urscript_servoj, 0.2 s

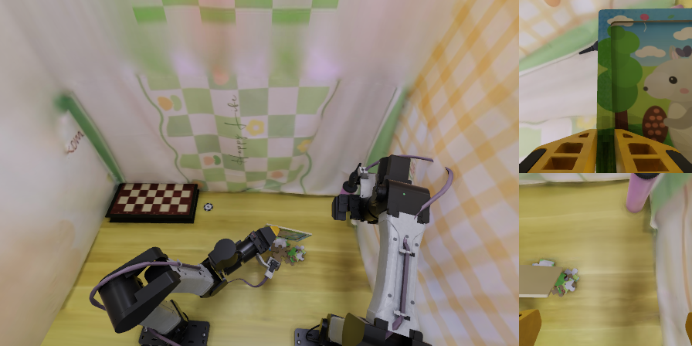R joints -14 77 98 -85 -7 -11, 271 -275 306, 46 2 -89, -1 -100 -2, 94. L joints -45 85 18 70 6 110, 262 -55 191, 63 -77 5, 30 19 -93, 10. Camera -116 -25 881, 67 4 -75, 6 -100 1
servoj([-0.2361, 1.3448, 1.7096, -1.4774, -0.1148, -0.1875]) # right
rq_move(0) # right
servoj([-0.7849, 1.4812, 0.3064, 1.2216, 0.1046, 1.9179]) # left
rq_move(228) # left

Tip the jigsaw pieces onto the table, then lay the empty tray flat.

servoj([-0.7734, 1.5016, 0.2878, 1.3065, 0.1876, 1.9717]) # left
rq_move(255) # left
